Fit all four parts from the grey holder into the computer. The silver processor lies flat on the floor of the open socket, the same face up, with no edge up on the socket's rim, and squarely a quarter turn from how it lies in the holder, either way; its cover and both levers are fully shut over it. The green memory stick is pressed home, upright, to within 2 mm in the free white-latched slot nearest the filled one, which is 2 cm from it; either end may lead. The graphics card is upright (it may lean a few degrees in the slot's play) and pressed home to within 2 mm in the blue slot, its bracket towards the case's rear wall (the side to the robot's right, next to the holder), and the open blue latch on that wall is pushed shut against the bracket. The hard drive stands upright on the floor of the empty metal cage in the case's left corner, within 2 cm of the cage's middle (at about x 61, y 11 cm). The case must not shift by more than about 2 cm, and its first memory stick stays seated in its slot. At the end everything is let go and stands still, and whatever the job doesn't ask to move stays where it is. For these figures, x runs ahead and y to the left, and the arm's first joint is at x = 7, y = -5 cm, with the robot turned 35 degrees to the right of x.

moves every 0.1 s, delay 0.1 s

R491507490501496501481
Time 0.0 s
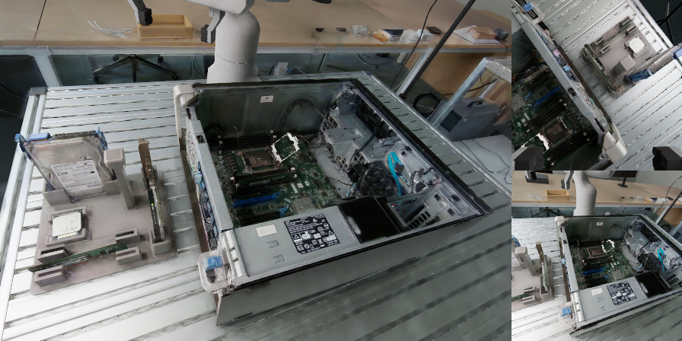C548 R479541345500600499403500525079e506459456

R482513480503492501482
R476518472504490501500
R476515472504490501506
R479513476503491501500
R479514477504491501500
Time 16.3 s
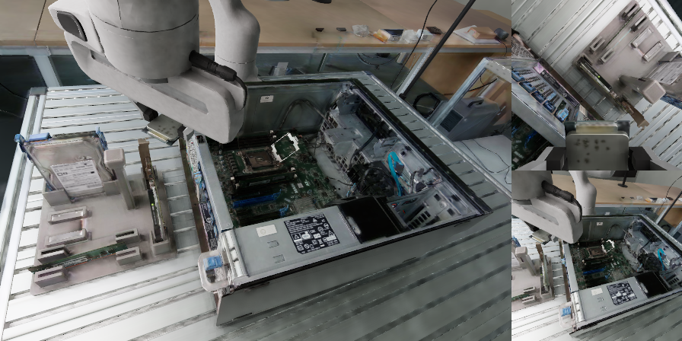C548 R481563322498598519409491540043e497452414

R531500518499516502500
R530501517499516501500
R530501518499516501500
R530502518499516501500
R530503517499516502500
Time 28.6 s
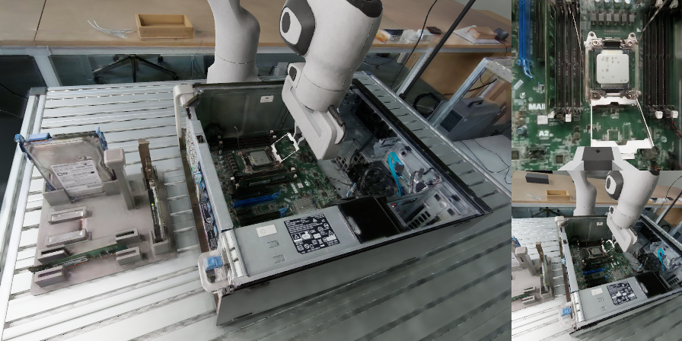C548 R541597362498600506466494594000e508453414

R523508508
R513517506
R502522500
R487517494
R480510492
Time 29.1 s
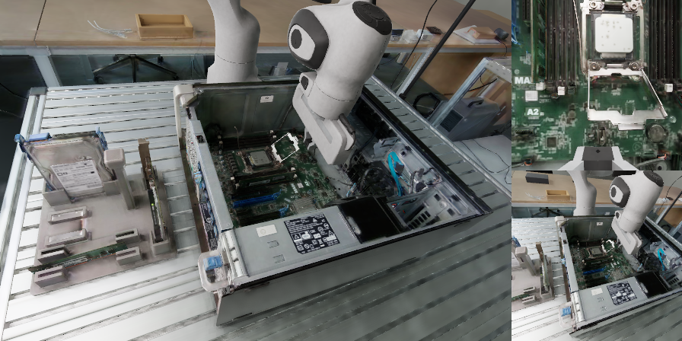C548 R547603364498600507466493594000e512455406

R474496490
R469490491
R466489490
R468493491498499500500
R469503491
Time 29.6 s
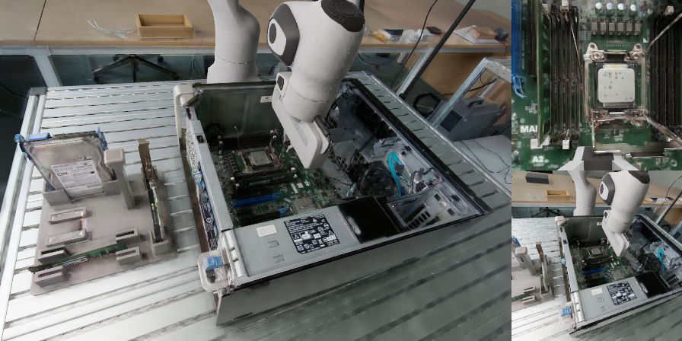C548 R533601359498600506466494594000e508454407

R469509490497500499500
R477516492
R482521494498500499500
R489520496498500499500
R493516496497500499500
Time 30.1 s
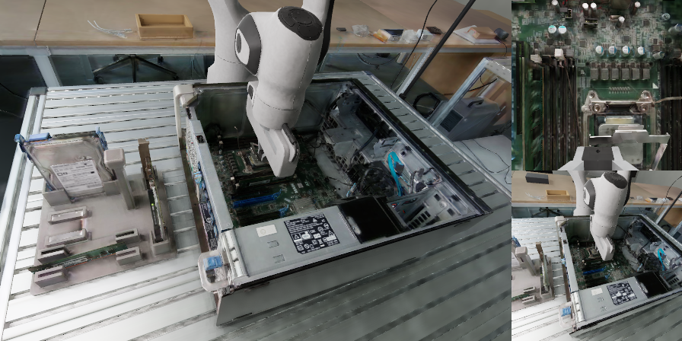C548 R520607354499600502466498594000e504456397

R498510498
R501507500
R500505499
R499504499
R500504500
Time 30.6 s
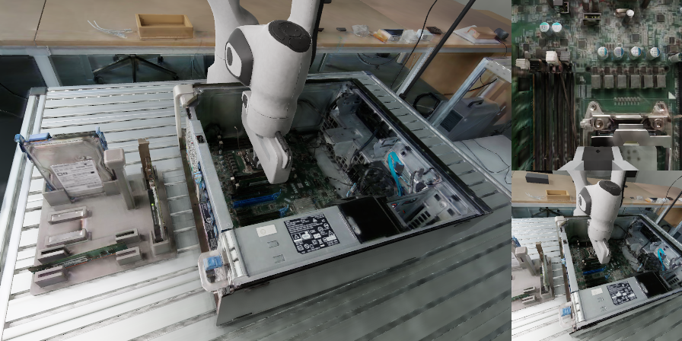C548 R519612354500600500466500594000e506460389

R500503500
R500503500
R500502499
hold
hold
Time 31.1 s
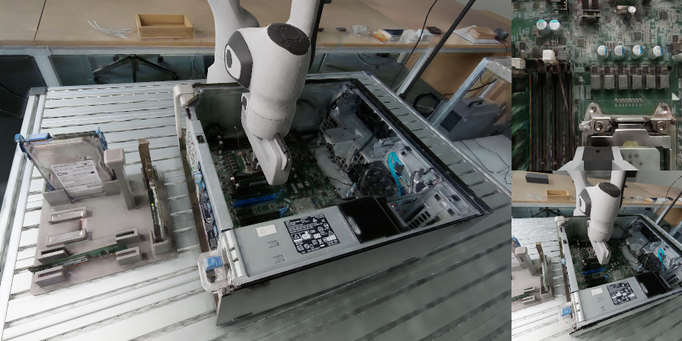C548 R519613354500600500466500594000e506460389

R500494499
R499487499
R495478499502500501500
R492475500504499502500
R494485500503500501500
R500495501
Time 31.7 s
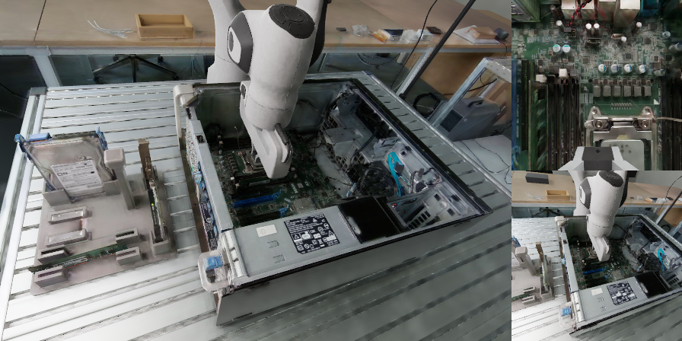C548 R517605352498600502466497594000e502456399

R502503503
hold
hold
R487491497503499507540
R474482494506499515540
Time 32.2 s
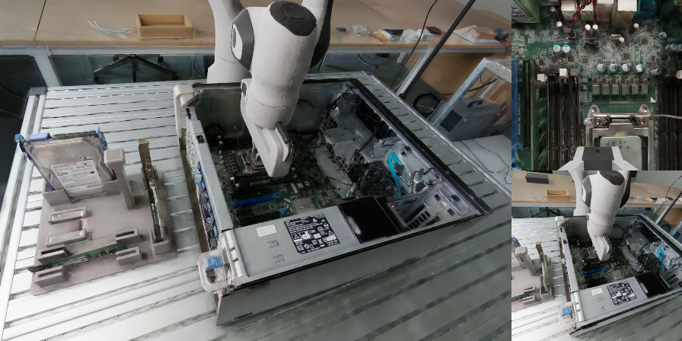C548 R517604353498600504466496594004e502455401

R466481490505500517540
R468491491504500513540
R478504502503500506533
R487506507501500502518
R505504509
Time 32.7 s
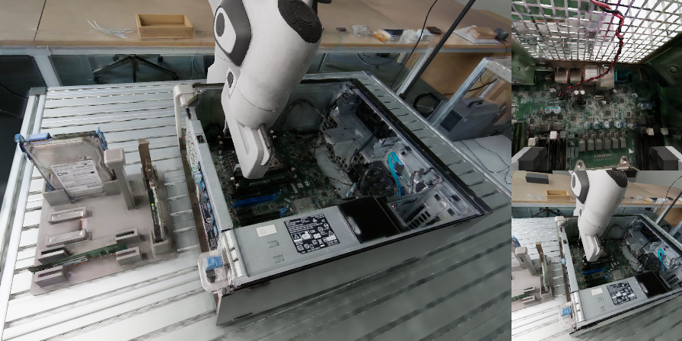C548 R503600350478597511468482593075e500454406

R513503509
R521500507
R525499509
R525501510
R523503509
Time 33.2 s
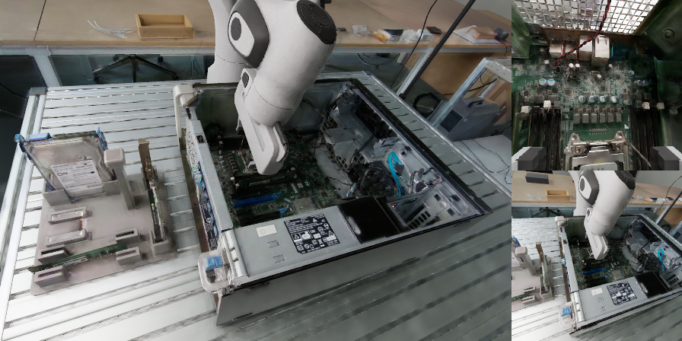C548 R511601355478597510467483593076e502454406

R520509508
R519513507
R511510504
R508509503498501496500
R508509502497501493500
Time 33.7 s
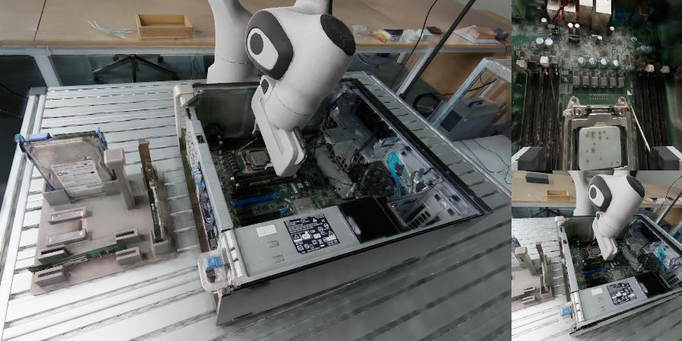C548 R520605358479597510467483593076e504455401

R507510504498500493500
R505509502497500494500
R504506500496500494500
R505507502496500493500
R502505501498500496500
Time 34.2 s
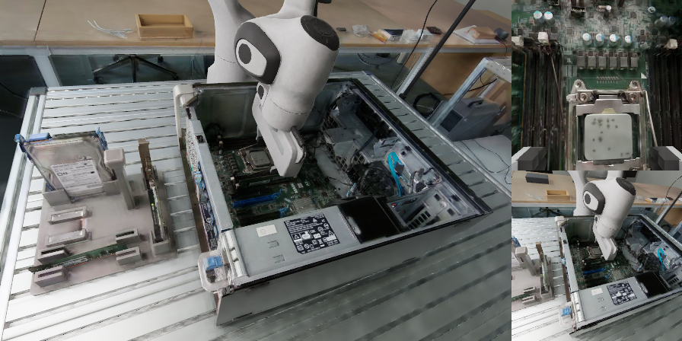C548 R523609359491600504466493594076e504457395

R502504500497500496500
R503505500496500494500e511505490
R503506502497500494500
R501505502
R499502498
